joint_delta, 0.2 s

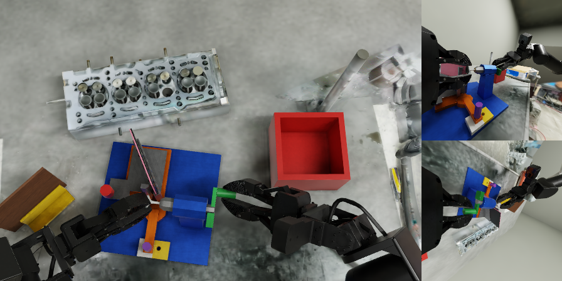R joints 20 -36 11 -148 18 25 49, 329 -39 135, 44 75 -48, 86 -20 47, 19. L joints -85 86 -129 -122 -33 -17 29, 326 134 130, 45 -88 -16, -23 6 -97, 26. Camera 156 16 993, 32 -3 -95, -9 -100 0

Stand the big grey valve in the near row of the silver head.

R500500500500500500500481 L496502503515501482504474
